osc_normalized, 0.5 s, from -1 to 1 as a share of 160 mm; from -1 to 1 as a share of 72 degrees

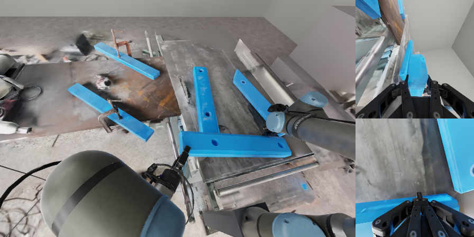R 381 -609 44, 0 1 -100, -12 -99 0, 1. L 337 -120 128, 77 -63 -10, -2 -18 98, 50. Camera 149 7 705, 52 -18 -84, -19 -98 9

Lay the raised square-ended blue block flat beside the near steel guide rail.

[-0.188, -0.146, -0.011, 0.000, 0.002, -0.020, 1.00, -0.096, -0.130, -0.046, -0.009, 0.004, -0.020, 0.77]
